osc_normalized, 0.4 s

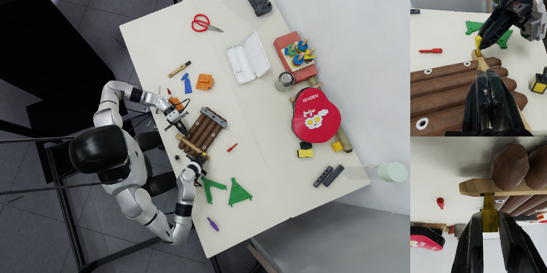R 271 -64 57, 58 40 -71, -55 84 2, 14. L 237 46 79, 27 -95 -17, -96 -27 0, 0. Camera 240 -160 1040, 7 17 -98, 93 -37 0

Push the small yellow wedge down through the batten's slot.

[0.007, 0.003, -0.058, -0.002, -0.009, 0.001, 1.00, 0.000, 0.000, 0.000, 0.000, 0.000, 0.000, 1.00]
